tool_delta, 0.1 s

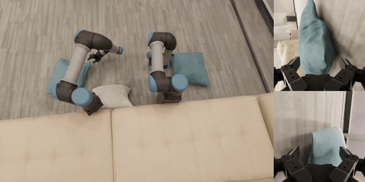R 390 1456 865, 90 41 15, 40 -91 7, 85. L -511 1421 795, -82 35 -44, 33 93 14, 85. Camera 1534, 0 95 30, 100 0 0

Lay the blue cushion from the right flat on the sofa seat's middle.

R502502474500500501501 L501493477500500500501
